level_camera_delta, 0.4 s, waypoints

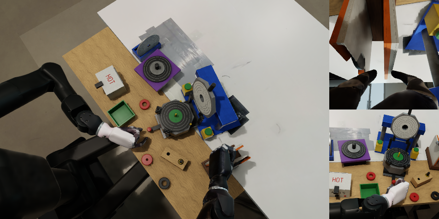R 211 778 59, 57 76 30, -47 1 88, 20, tips -19 86 181, -20 126 190, -27 87 128, -44 92 126, -64 97 121. L -95 876 149, 73 50 46, 53 -1 -85, 31, tips -2 101 164, -4 156 169, 13 111 115, 30 104 112, 46 110 111. Camera 917, -1 96 27, 100 1 0

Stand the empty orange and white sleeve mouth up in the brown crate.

R511523512501499501507t500501500i500499500 L500500500500500500505t500500500i500500500
